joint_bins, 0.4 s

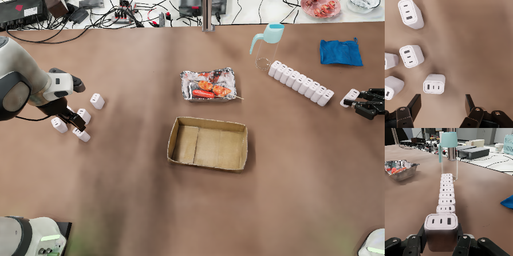R joints 53 47 -69 -150 121 84 -150, 491 -507 91, 59 68 -44, 75 -66 -2, 44. L joints -9 -11 -3 -161 -1 148 15, 363 456 118, -2 0 -100, -44 -90 1, 69. Camera 7 0 782, 46 7 -89, 4 -100 -5

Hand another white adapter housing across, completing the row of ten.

125 142 138 131 142 121 127 12 131 135 131 127 131 136 134 199
